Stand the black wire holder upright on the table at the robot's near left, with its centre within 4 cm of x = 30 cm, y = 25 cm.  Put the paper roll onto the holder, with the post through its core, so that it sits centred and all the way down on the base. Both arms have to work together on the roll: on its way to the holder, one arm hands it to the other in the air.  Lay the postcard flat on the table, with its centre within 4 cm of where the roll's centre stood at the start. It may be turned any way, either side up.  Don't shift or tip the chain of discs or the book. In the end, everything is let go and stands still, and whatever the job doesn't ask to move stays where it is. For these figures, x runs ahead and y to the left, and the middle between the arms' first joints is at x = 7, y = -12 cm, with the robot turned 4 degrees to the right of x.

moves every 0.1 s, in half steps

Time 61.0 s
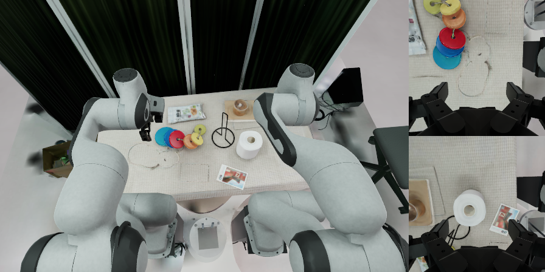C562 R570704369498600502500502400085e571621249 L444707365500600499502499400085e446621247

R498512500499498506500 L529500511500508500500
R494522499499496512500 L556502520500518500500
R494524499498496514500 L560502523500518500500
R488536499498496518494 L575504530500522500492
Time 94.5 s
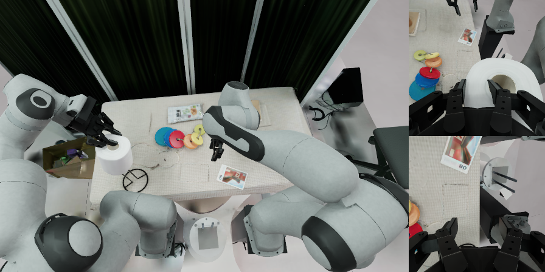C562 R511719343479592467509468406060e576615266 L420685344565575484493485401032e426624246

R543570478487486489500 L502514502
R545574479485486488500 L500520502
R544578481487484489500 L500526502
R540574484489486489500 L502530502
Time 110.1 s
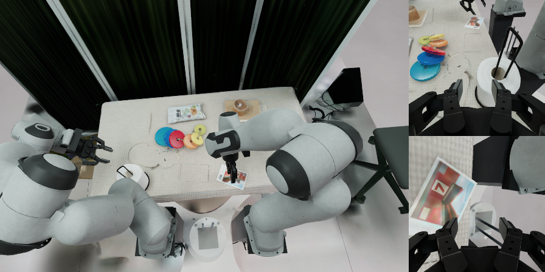C562 R534763331510584446515445417060e562615300 L396730345578562494492500400043e410622275

R519576492
R514564500
R512558503
R510558505
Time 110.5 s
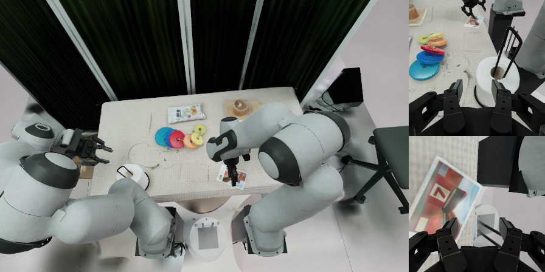C562 R535770329510583445514445418060e559617307 L395730345578563493492500400043e410621275

R508556505
R508558505
R506546505
R505534507
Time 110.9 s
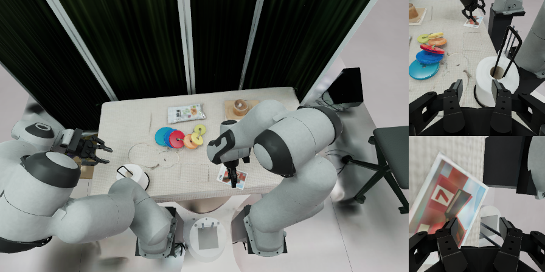C562 R536775329510583445514445418060e557619313 L395730345577563493492499400043e410621276

R517524530
R531522552
R542520573
R551520584
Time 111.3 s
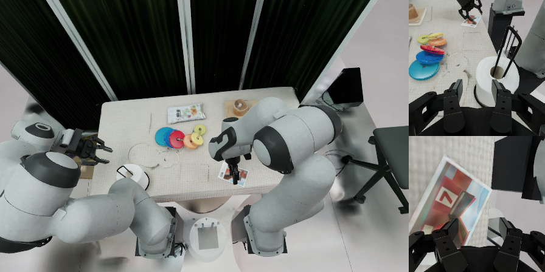C562 R538776333510584447515446417060e557620315 L395730345577563493491500400043e410621276

R555520588
R555520586
R555520584
R555520584
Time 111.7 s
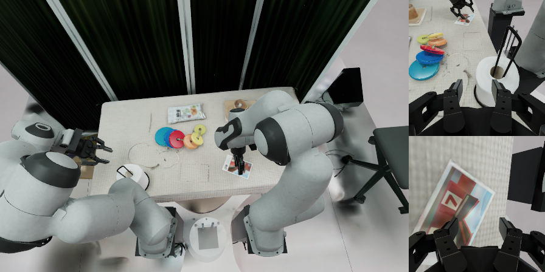C562 R546776347509585448514447417060e560622320 L395730345577563493491500400043e410621276

R555520584
R553522584
R540522561496496500500
R538524554496494500500
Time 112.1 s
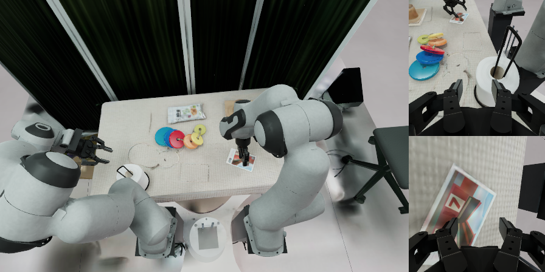C562 R552775357509585447514447417060e561624325 L395730345577563493491500400043e410621276

R535524548496494500500
R535522548498494500500
R532522542498494502500
R530522537498494502500
